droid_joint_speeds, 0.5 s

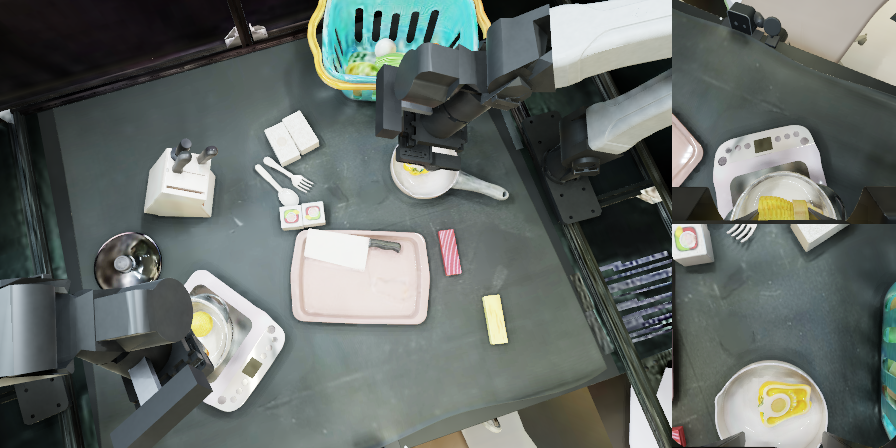R joints -19 76 47 -43 -1 -1, 90 -245 72, 11 29 -95, 93 -37 0, 67. L joints -13 79 63 -54 26 53, -88 194 136, -48 -21 -85, -38 92 -1, 36. Camera -116 -4 723, 21 -8 -97, -34 -94 0

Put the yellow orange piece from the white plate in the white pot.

[0.00, 0.00, 0.00, 0.00, 0.00, 0.00, 0.10, 0.01, 0.00, 0.00, 0.00, 0.01, 0.00, 0.66]
